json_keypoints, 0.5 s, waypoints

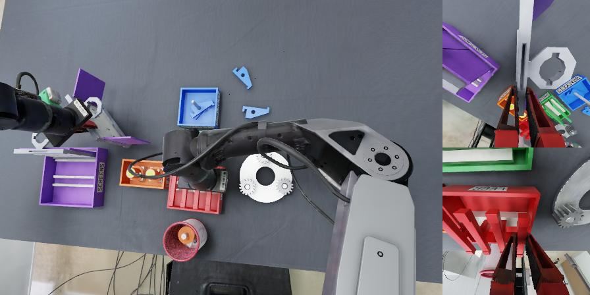R 277 -61 75, -26 3 -96, -8 -100 -1, 12. L 422 225 151, 9 5 -99, 64 -76 2, 12. Camera 297 -210 676, 13 19 -97, 1 -98 -19
{"right": {"points": [308.4, -64.9, 190.8, 278.3, -45.4, 75.1, 275.8, -77.4, 74.8]}, "left": {"points": [411.7, 218.3, 270.3, 432.5, 212.6, 151.2, 412.0, 237.0, 150.7]}}

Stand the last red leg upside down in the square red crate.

{"right": {"points": [309.9, -64.6, 185.6, 278.1, -52.9, 70.0, 276.5, -72.9, 70.1]}, "left": {"points": [411.6, 218.4, 270.3, 428.4, 217.1, 151.1, 415.5, 232.4, 150.8]}}
